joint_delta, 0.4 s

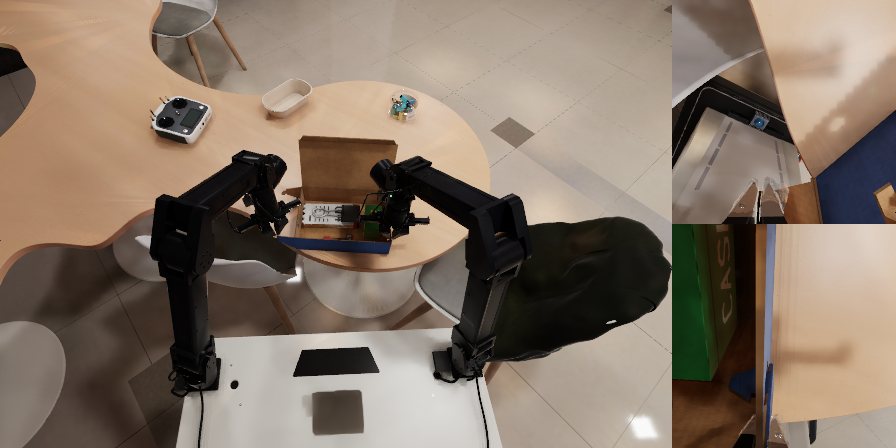R joints 24 107 80 -65 -1 31, 310 -158 66, -7 1 -100, -11 -99 0, 5. L joints -23 115 91 -68 6 -49, 338 146 54, -12 -8 -99, 47 -88 1, 2. Camera -145 12 875, 53 -3 -85, -5 -100 1

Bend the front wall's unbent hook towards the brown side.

R499501496504502501495 L485520530473482675498
